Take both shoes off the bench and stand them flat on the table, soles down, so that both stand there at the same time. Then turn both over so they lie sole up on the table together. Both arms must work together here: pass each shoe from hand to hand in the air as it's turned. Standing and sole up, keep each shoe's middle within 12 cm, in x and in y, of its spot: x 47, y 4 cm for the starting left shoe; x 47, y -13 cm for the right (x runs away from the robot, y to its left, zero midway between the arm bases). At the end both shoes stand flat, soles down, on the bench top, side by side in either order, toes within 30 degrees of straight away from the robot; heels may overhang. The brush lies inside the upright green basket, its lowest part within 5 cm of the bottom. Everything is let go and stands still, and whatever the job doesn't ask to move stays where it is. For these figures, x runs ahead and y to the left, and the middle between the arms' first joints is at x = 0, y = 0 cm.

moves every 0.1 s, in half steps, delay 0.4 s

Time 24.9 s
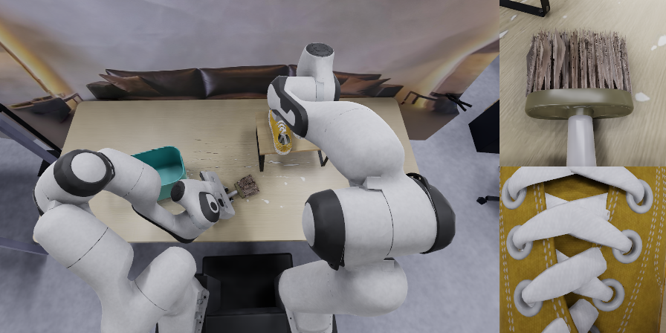C564 R541691391495600499593505535069e549601278 L478760345550583525545500411039e397639309

L499508502
L502506501
L502504501
hold
hold
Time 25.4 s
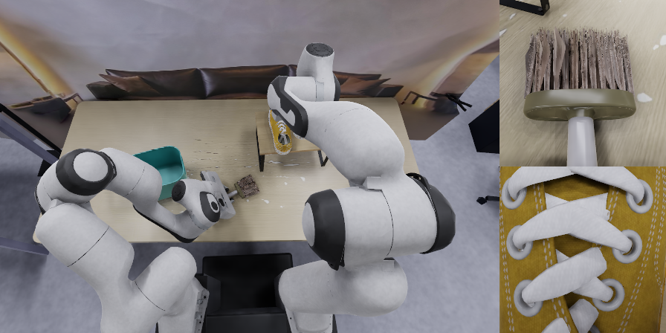C564 R541691391495600499593505535069e549601278 L478760345550583524545499411039e398640309

hold
hold
L498500499501500498461
L500500500501500498461
L500500500501500498476
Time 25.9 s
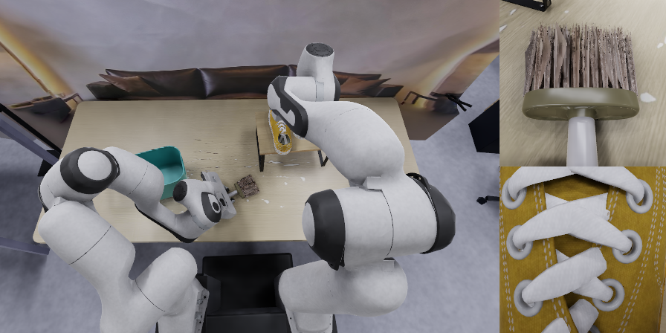C564 R541691391495600499593505535069e549601278 L479761345549584525546499411039e399640311

L500500500501500498484
L500500500500500500484
L498498499500500500484
L498498499
hold
